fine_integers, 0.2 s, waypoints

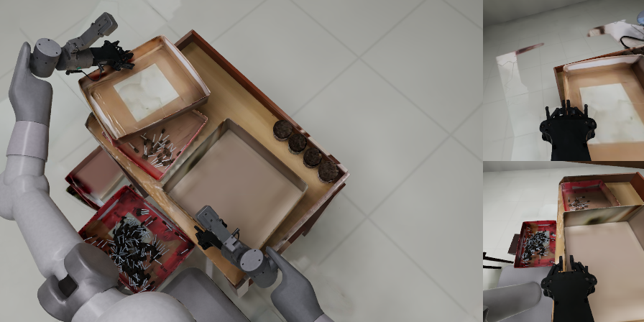R 271 198 82, -5 78 -63, 100 6 -1, 19. L 451 681 192, 76 -12 -64, -20 -98 -6, 3. Camera 173 -54 1351, 23 23 -95, 71 -70 0
27109,19762,8232,-16337,-17257,-7688,1891,45070,68083,19239,27979,-3143,13164,258

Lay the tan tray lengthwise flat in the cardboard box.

27040,18674,9610,-16449,-17148,-7686,2436,45056,68121,19254,27983,-3140,13175,0
